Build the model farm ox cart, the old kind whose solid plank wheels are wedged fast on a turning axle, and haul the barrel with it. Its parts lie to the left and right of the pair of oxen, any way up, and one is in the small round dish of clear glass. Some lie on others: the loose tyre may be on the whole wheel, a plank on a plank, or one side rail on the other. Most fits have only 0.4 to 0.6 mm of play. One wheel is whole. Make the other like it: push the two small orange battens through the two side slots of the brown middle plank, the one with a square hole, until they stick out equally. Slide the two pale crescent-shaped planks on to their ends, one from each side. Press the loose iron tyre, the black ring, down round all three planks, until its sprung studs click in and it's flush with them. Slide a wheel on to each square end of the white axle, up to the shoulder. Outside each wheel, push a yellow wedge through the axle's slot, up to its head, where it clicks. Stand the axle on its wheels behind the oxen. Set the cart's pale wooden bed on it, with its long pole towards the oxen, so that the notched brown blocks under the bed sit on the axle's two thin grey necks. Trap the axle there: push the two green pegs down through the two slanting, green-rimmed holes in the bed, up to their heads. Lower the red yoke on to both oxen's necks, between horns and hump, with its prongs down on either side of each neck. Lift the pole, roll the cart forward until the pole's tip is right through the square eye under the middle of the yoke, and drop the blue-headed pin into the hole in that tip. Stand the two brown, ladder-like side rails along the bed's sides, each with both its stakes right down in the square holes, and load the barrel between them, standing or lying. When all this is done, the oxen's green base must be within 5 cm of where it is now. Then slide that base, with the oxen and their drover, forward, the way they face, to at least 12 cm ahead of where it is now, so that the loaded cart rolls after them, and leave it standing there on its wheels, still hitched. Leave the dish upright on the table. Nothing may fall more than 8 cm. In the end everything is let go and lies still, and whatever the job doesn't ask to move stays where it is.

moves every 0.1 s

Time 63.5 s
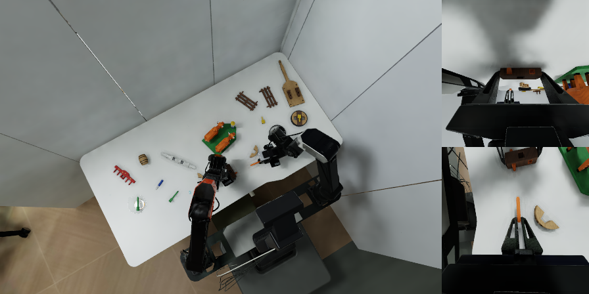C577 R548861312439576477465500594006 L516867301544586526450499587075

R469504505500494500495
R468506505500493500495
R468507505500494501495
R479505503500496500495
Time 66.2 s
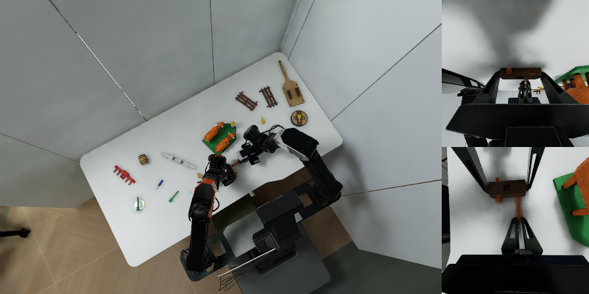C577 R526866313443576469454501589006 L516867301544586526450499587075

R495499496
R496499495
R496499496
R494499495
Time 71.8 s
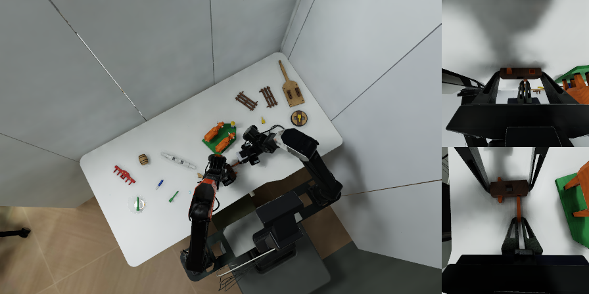C577 R527866312444577468452501588006 L516867301544586526450499587075

R495499498
R495499498
R495499499
R495499499
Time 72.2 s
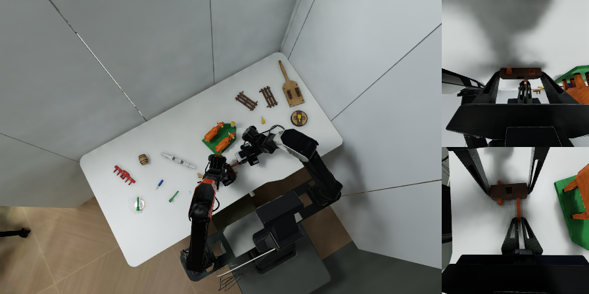C577 R525866312444577469452501588006 L516867301544586526450499587075

R494499498
R492499497
R493499497
R492499497
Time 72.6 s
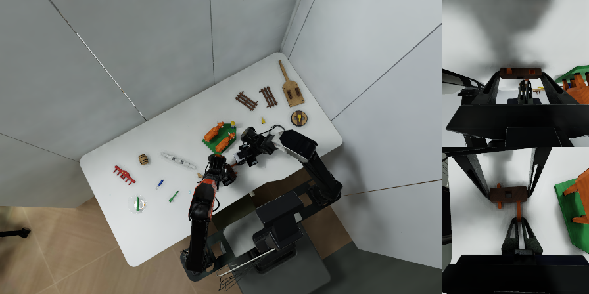C577 R524866311444577469453501588006 L516867301544586526450499587075

R492499496
R492498497
R492498497
R492499496
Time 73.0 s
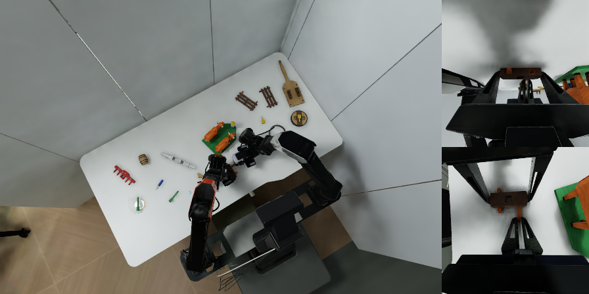C577 R522866310444577469453501588006 L516867301544586526450499587075

R493499497
R493499497
R491498496
R492498497
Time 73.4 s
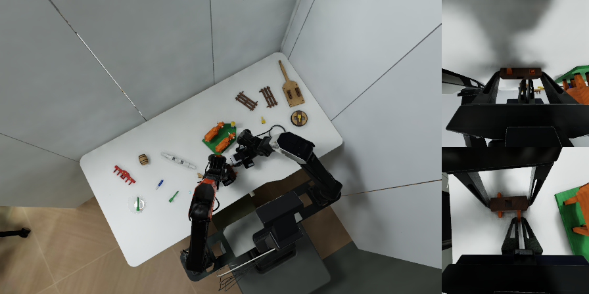C577 R520866308444577469453501588006 L516867301544586526450499587075

R492499497
R492499496
R493499497
R495498498
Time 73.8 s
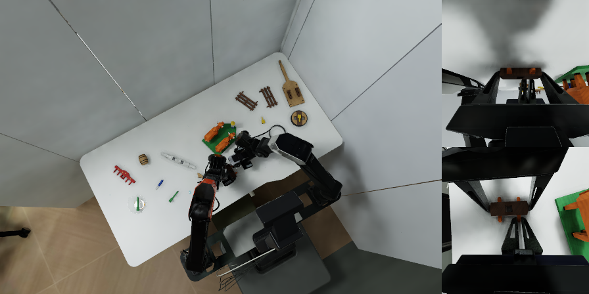C577 R518866307444577469453501588006 L516867301544586526450499587075

R497499499
R497499499
R497499500
R497499500
R498499500
